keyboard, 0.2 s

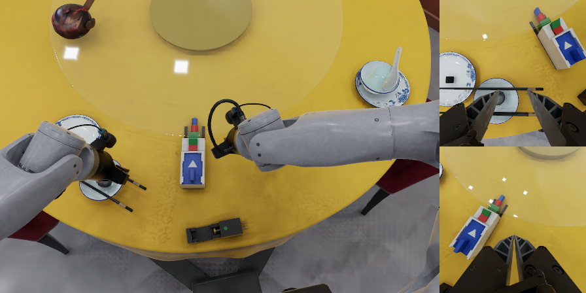R 31 753 325, -20 90 39, 88 0 48, 0. L -256 760 245, 11 97 22, 89 0 -47, 52. Camera 856, 0 93 38, 100 0 0

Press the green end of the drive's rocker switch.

R> a35 f6 w10 k1 e3 L> a35 f13 s9 k1 e1 x1
